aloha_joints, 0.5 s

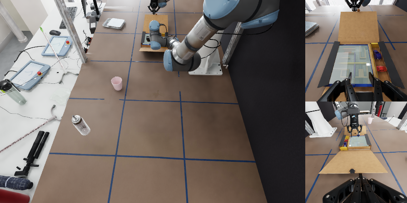R joints 66 -87 61 18 153 -6, 421 -575 93, 2 66 -75, 100 -3 0, 0. L joints -23 -156 -49 -142 -110 7, 402 -221 41, -1 -54 -84, -100 2 0, 60. Camera 372 1111 1020, 2 -57 -82, -100 -3 -1
[-0.398, -2.723, -0.858, -2.487, -1.927, 0.117, 0.69, 1.145, -1.512, 1.059, 0.308, 2.677, -0.102, 0.00]

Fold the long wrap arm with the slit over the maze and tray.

[-0.395, -2.721, -0.858, -2.482, -1.928, 0.118, 0.68, 1.146, -1.547, 1.187, 0.213, 2.678, -0.102, 0.00]
